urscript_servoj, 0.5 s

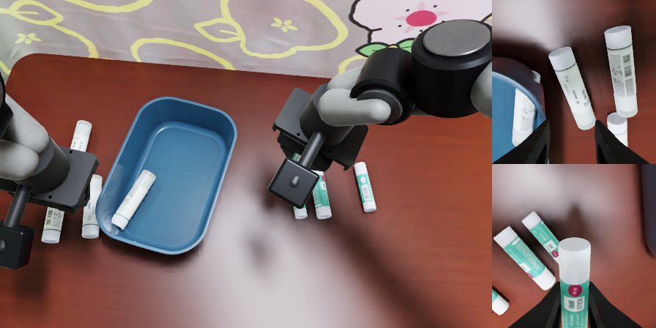R joints -69 40 -80 -83 -15 -21 -57, 450 -116 117, -1 15 -99, 56 82 12, 18. L joints -81 28 -103 -65 -67 -50 -8, 431 193 93, 1 0 -100, 32 95 0, 31. Camera 232 3 601, 41 -9 -91, -10 -99 5
servoj([-1.2126, 0.6933, -1.4046, -1.4423, -0.2695, -0.3679, -0.9973]) # right
rq_move(204) # right
servoj([-1.4190, 0.4806, -1.7911, -1.1381, -1.1639, -0.8810, -0.1389]) # left
rq_move(166) # left

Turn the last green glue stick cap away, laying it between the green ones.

servoj([-1.2182, 0.8576, -1.4300, -1.4746, -0.1352, -0.2554, -0.9843]) # right
rq_move(225) # right
servoj([-1.4488, 0.4494, -1.8077, -1.1740, -1.1777, -0.8881, -0.1751]) # left
